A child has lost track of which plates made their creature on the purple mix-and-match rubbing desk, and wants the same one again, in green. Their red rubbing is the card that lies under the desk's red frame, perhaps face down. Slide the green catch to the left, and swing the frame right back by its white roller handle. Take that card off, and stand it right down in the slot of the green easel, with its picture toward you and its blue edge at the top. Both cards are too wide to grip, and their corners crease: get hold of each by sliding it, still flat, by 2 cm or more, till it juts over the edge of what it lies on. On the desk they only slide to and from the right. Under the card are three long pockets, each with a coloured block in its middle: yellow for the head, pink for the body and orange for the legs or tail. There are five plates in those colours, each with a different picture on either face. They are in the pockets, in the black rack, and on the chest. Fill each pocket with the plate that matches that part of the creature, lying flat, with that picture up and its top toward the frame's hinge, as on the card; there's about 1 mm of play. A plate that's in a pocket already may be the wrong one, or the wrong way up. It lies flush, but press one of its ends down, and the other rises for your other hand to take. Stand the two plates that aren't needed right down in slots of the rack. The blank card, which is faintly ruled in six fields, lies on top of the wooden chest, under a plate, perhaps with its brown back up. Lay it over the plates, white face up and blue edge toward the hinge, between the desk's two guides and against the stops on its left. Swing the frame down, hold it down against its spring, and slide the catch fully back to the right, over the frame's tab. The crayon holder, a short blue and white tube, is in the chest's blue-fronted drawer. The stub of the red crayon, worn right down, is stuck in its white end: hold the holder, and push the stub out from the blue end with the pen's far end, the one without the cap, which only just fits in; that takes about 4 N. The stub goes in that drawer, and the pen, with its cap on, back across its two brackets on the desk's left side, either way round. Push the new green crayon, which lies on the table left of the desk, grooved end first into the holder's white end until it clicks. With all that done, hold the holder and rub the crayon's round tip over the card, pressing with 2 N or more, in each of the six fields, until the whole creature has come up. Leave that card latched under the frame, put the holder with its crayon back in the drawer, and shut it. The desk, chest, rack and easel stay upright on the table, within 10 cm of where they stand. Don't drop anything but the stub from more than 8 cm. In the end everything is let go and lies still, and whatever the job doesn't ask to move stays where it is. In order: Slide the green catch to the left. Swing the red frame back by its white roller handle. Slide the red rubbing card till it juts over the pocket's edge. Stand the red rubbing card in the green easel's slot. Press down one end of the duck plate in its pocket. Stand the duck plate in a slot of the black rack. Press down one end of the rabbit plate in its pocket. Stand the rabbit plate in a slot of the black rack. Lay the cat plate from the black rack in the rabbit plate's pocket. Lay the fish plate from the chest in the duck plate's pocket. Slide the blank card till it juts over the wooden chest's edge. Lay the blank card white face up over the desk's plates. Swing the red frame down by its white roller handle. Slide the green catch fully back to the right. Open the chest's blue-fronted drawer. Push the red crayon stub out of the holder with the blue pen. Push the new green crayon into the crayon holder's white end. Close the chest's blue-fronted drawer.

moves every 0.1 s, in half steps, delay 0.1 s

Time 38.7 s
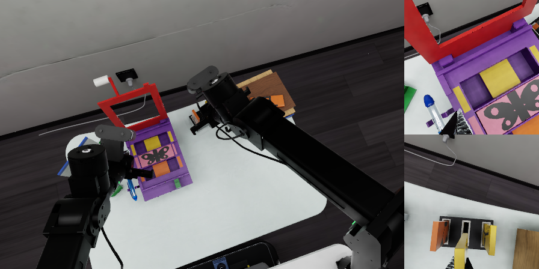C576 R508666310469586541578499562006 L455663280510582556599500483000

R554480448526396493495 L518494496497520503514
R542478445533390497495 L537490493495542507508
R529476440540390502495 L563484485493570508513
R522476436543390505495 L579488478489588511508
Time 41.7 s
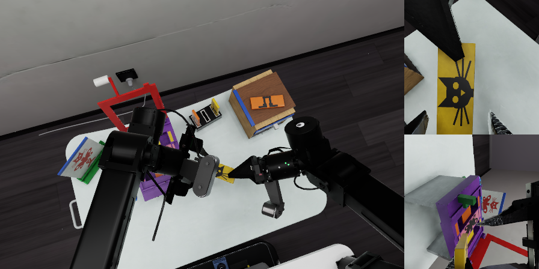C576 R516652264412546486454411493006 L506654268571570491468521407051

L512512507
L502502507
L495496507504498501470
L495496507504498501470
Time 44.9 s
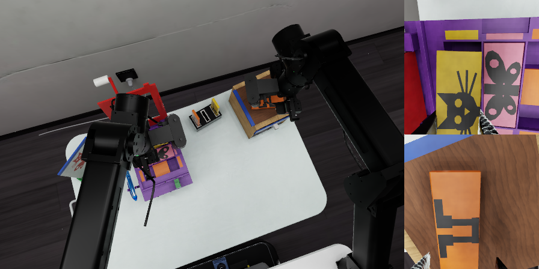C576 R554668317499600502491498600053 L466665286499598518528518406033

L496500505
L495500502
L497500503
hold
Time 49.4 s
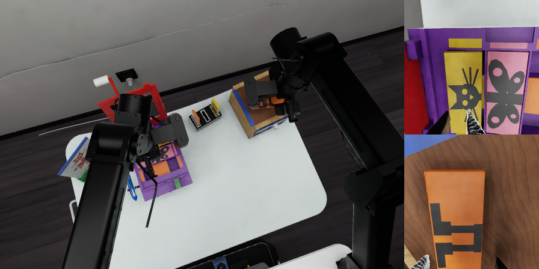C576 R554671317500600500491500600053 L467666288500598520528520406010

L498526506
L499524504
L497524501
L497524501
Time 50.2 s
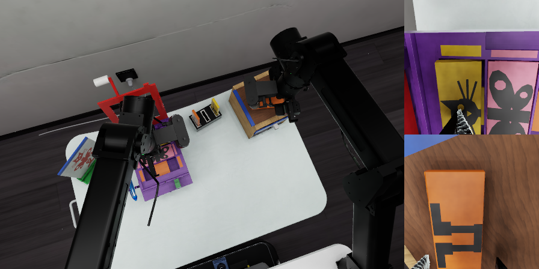C576 R554671317500600500491500600053 L467671288499598519528519406000

L500510494
L501510492
L500510494
L500510496
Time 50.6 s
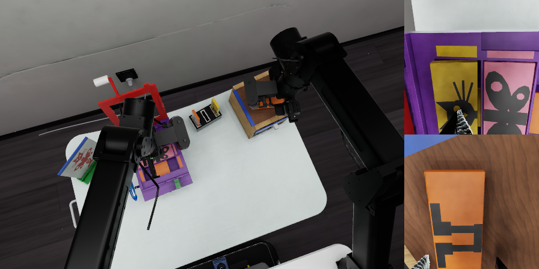C576 R554671317500600500491500600053 L467671287500598520528519406000

L500494494
L499476491
L499468491
L500468496
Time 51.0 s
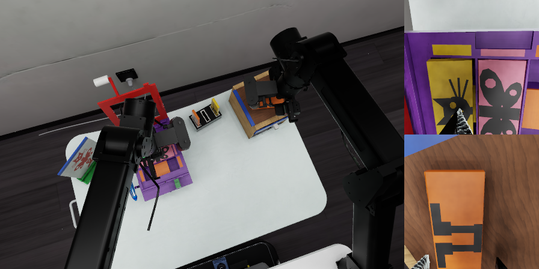C576 R554671317500600500491500600053 L468669286500598519528518406000

L499484497
L499496497
L496502499
L496502499
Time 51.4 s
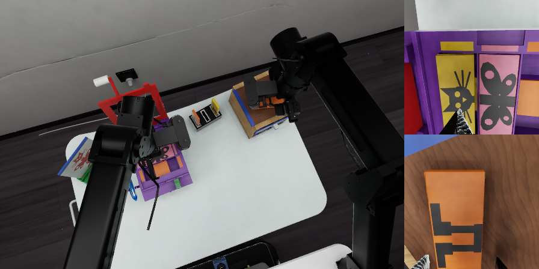C576 R554671317500600500491500600053 L468666286500598519528519406000

L496502499
L496502499
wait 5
L494508517507500503500
L488516532515500506500
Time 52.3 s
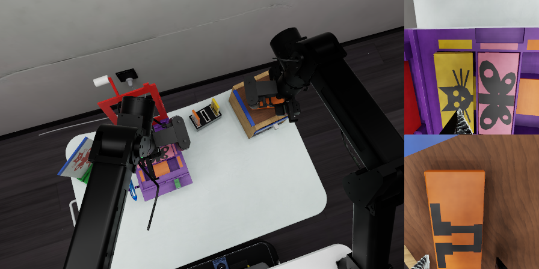C576 R554671317500600500491500600053 L468666286499598519528519406000

L484516541513500505500
L486510544508502501500
L491510531
L496518509
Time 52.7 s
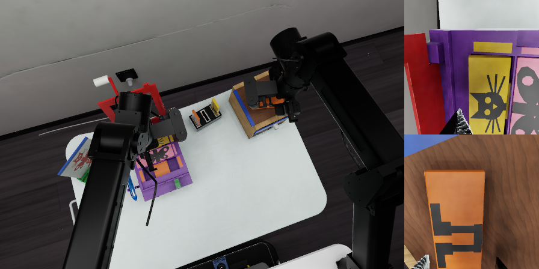C576 R554671317500600500491500600053 L465667293497596527529527408000

L502516501
L504516500
L504518500
L506518500
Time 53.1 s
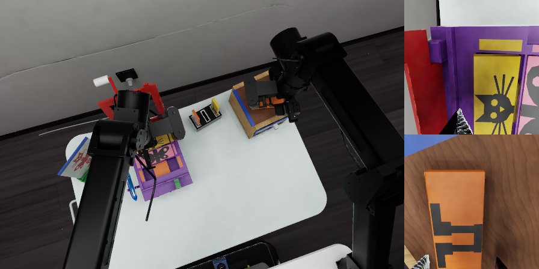C576 R554671317500600500491500600053 L464669294496596526528526408000

L507512498
L509510493
L509506488
L510496491
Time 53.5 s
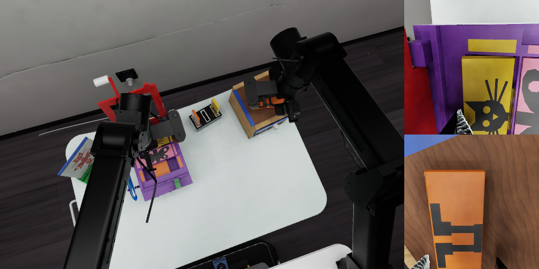C576 R554671317500600500491500600053 L464672292496597525528525407000

L512498492
L512504492
L511506493
L508506496
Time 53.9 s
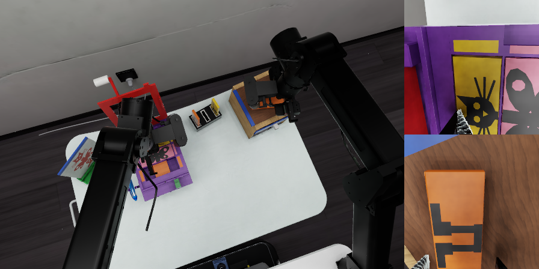C576 R554671317500600500491500600053 L465672290497597525527525407000

L507504498
L504504500
L508490490
L511476483
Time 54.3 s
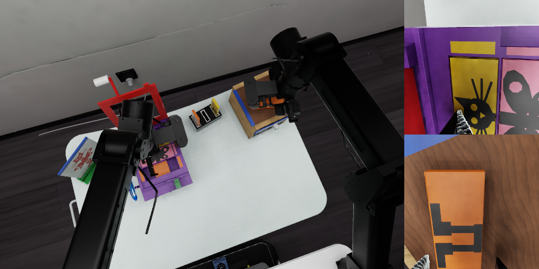C576 R554671317500600500491500600053 L465672290497597526528526407000

L513470482
L511472483
L505488487
L503498493
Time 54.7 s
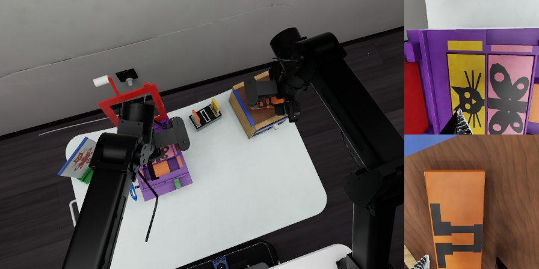C576 R554671317500600500491500600053 L467667287497596527527526407000

L501502496
L501504498
L503504499
L503502499
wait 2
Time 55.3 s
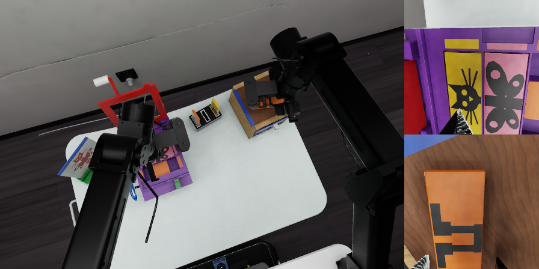C576 R554671317500600500491500600053 L467667287497597526527526407000

hold
hold
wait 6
R500498500500500500477
R500498500500500500477
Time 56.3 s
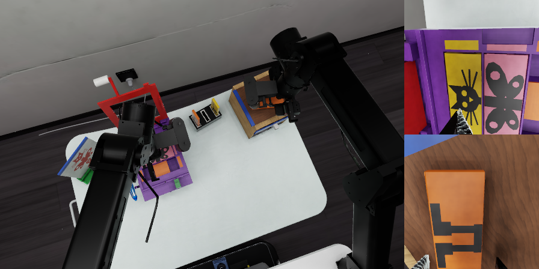C576 R554671317500600500491500600048 L467667287497597526527526407000

R500498500500500500486
hold
R495478496504500501493
R491458490509500504493
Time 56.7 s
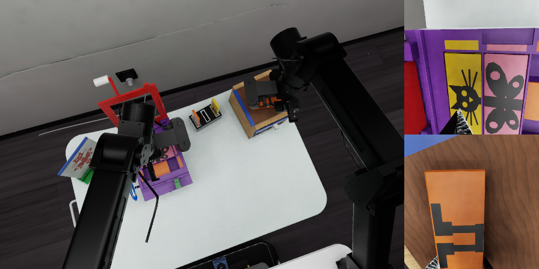C576 R554671317500600500491500600033 L467667287497597526527526407000

R477450464515502516490
R461450445524506528490
R439464424530510550490
R424476412534514564490
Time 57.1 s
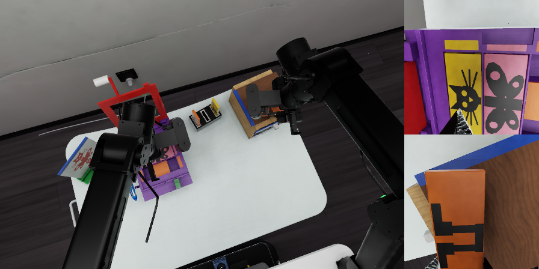C576 R551665307490599508493492599033 L467667287497597526527526407000

R418478405531514576490 L517490472502504484514
R414476406529510581490 L533480446503508465508
R413472403521502585490 L557458421507514441518
R413468401515496585490 L572442410513520426513
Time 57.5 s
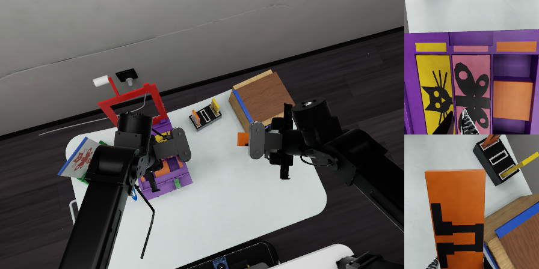C576 R538664285451584524508477597033 L471666279511597524528520406010

R415464397509488585490 L579440399515524420525
R417462392505482583490 L581440398515526420517
R418462388499472581490 L582440396515530420520
R421458385498466578490 L583436392518532419512
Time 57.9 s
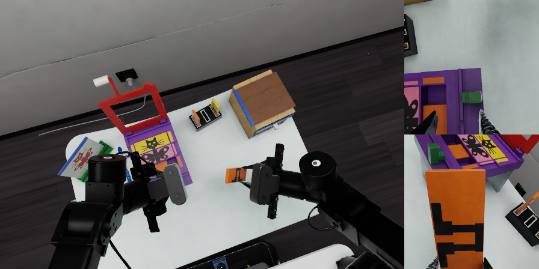C576 R524662263416551520511480597033 L484657258556579525526513404038

R428456392497462571490 L576438396517532425510
R436456397497462565490 L569438402516532429505
R455458426501472549490 L553450428514526445500
R471460446503480537490 L539460448511520459500
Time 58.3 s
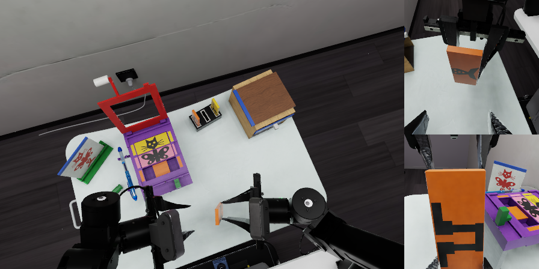C576 R511660242401516497495488599033 L497648239588545518514511402051

R486470475504490523490 L521474474507510477500
R495480490502496511490 L509484488504506489500
R501486498502500507490 L502490494502504494500
R501490498 L502492494502504494500
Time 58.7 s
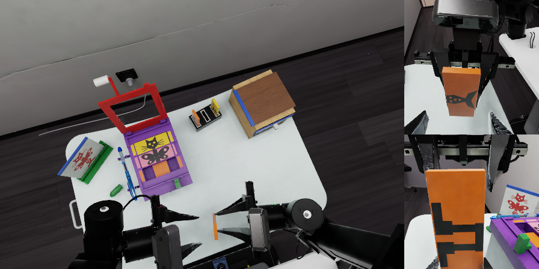C576 R508656237401505491491487599033 L500644235593534514510513401051

R500490500 L502492494502502494500
R500492500 L501492496
R500494500 L501494498
hold
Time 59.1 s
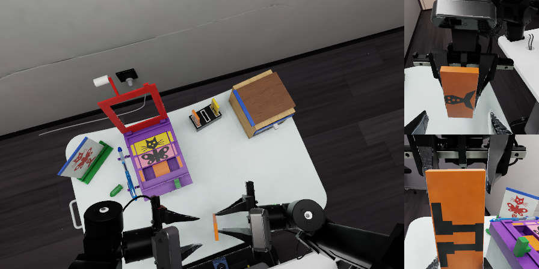C576 R508655237400504491491486599033 L500644235594532514510514401051

hold
hold
hold
hold
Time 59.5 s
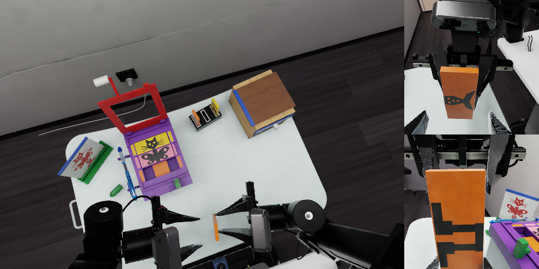C576 R508655237400503491491486599033 L501643235594532513509514401051

L522508504
L544516508502502501500
L547518511
L536518513
L519512511
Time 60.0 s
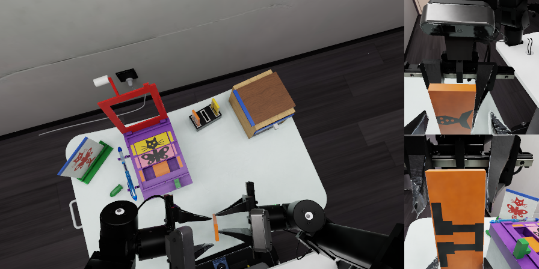C576 R508655237400503491491486599033 L507645235595530512507515401051

L507510509
L500508506500496504470
L500508504500498504470
L500508504501498503482
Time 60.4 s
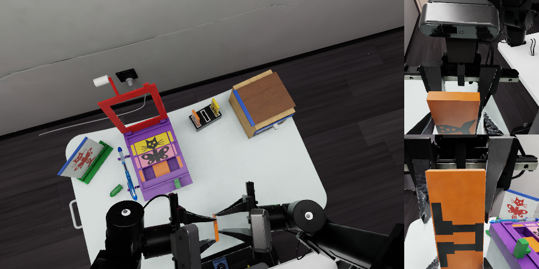C576 R508655237400503491490486599033 L509645236594531512508515401037

L499508502499498502489
R501500503500500500519 L499506504499498502489
R501498503500500500519 L499506504499498502489
R500498500500500500514 L499504502
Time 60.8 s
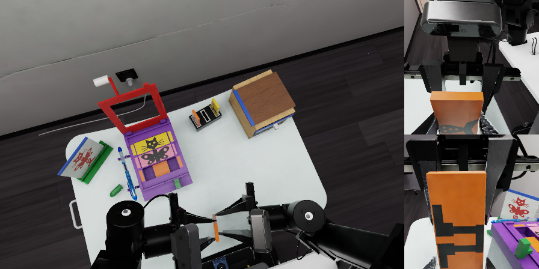C576 R508655237401503490490486598043 L509646236594531513509515401033

R500500500
R528502504
R557502507
R557502536491510490500
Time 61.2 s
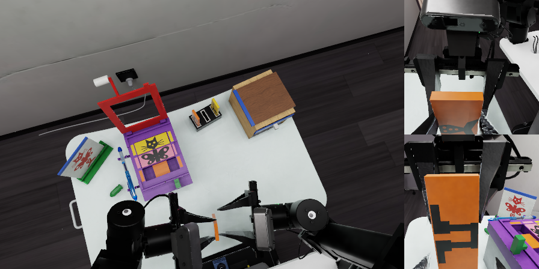C576 R512655238400503492492486599051 L509647236594532513509515401033

R541502562483520483500
R533514606467538468492 L487498506498496506490
R532526632456548458492 L474498512496494511490
R535530646453554455489 L461498530488482532490
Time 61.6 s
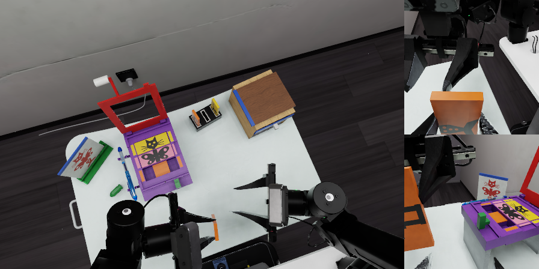C576 R519654254401514509508498600046 L508647236593533513509513401033

R539536641452554452493 L455498547482474547490
R540532639453554450490 L447504555476468557490
R541530640454554451493 L445514554472466562490
R545532637455552449491 L442526553473468567490
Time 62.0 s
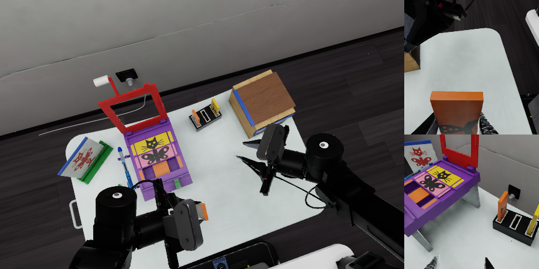C576 R525657284418546534545515588034 L500645247577559523523509403033

R545532635455550449494 L440528552474470569490
R544528632458548448494 L438532551476472570490
R548526629458548446500 L439536550478474571490
R547524618460544448500 L437542549481478572490
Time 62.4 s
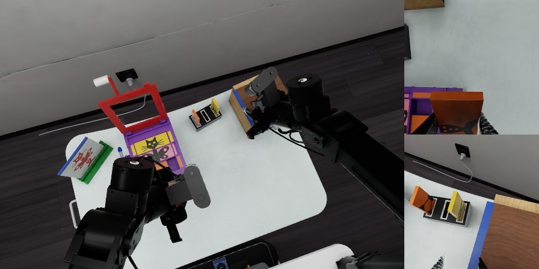C576 R532661313450577541575514565025 L490649259541588524536508407033

R548524606461540451500 L436544546483480575490
R534532575469528463500 L439548543485484567490
R521540546478518474500 L445550539489488558490
R509540516486508486500 L460544526493494536490
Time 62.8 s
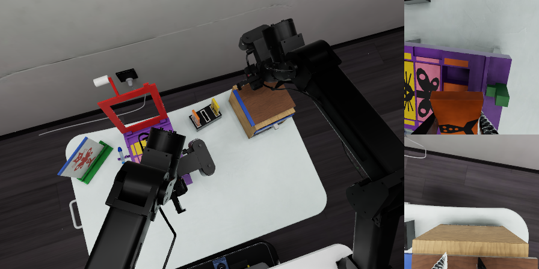C576 R538665334481592534590502544024 L481659269499599517540516410033

R504534500491502495500 L475538514498496516490
R502514494 L487516506500498506490
R499504497 L490504505
L492498499
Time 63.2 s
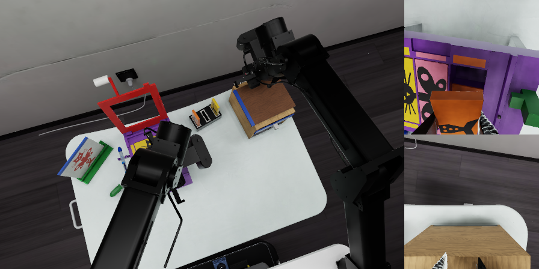C576 R539670336486594530591500542024 L478665271489598515540518410033

L492498499
L494498500
L494498500
L496498499
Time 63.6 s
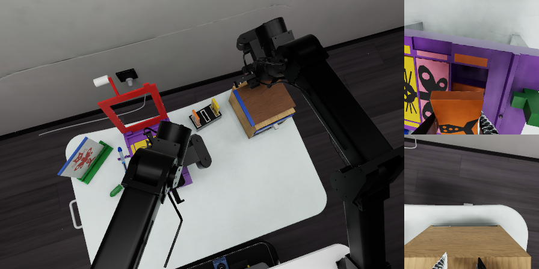C576 R539670336486594530591500542024 L477665272488598515540519410033

hold
hold
hold
hold
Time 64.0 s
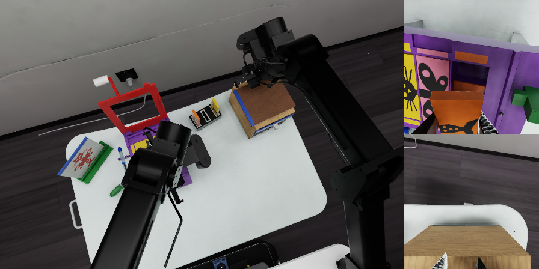C576 R539670336486595529591500542024 L477665271487598515540519410033

hold
L501506503
L503514503501502498490
R500506500 L503516503
R501514498498500499500 L503516503
R501514498 L504512501
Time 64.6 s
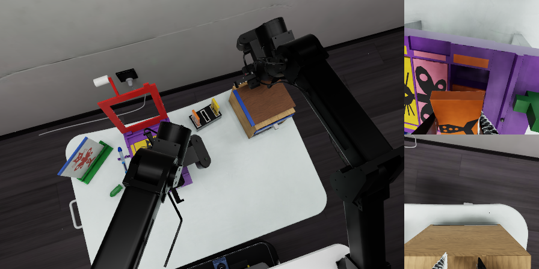C576 R539671335486595529591500542024 L477667272487598515540519410033

R500510500 L504510501
R502506494 L503506497
R505502487 L505504493
R512502474 L505502493
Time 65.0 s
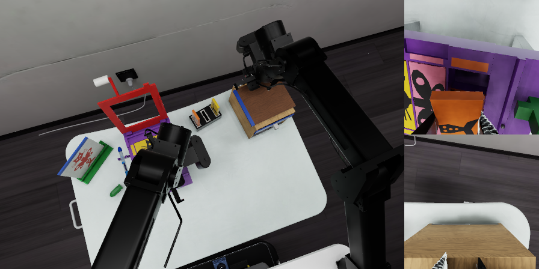C576 R540672335486595529591500542024 L477669272487598515540519410033

R518502464 L505496498
R518502458 L503498497
R518502458 L503500497
R517504460 L501502498
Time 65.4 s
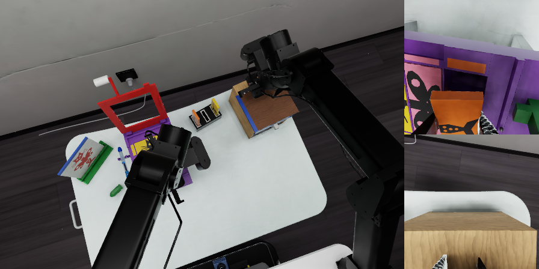C576 R542672329486595529590500543024 L477669271487598515540519410033

R518502464 L499504497
R512476473498498499500 L496502499
R510450480500496500500 L494502498
R519452454514478509500 L496500499
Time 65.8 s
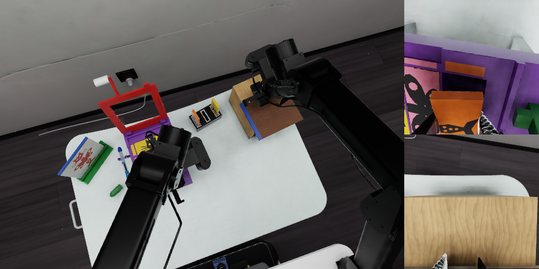C576 R545671323486595528590500543024 L477670271488598515539519410033

R531464428527462519500 L499498497
R541476409544444525500 L499498497501500498514
R540480404558432528500 L499498497499500497508
R534480415571426522500
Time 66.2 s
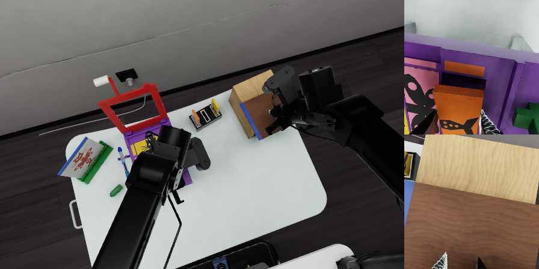C576 R553667306468588536577502563024 L477670271488598515540519410039

R527480429578426519500
R522486448586430511500 L507474494503496497500
R518490458592432507500 L507450488504492495500
R514494475597436498500 L498446478510460485500
